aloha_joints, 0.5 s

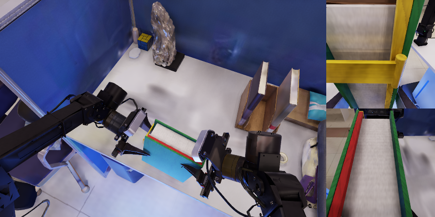R joints 9 90 76 -39 -53 -49, 351 -100 215, 19 85 -49, 98 -22 0, 56. L joints -16 120 100 -50 70 70, 374 10 173, -22 -93 -29, -98 22 2, 60. Camera 166 -77 747, 50 13 -86, 24 -97 0
[-0.278, 2.098, 1.751, -0.869, 1.216, 1.230, 0.69, 0.157, 1.576, 1.325, -0.678, -0.922, -0.861, 0.64]

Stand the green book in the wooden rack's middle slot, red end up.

[-0.280, 2.092, 1.738, -0.847, 1.195, 1.218, 1.00, 0.157, 1.580, 1.330, -0.683, -0.927, -0.860, 0.17]
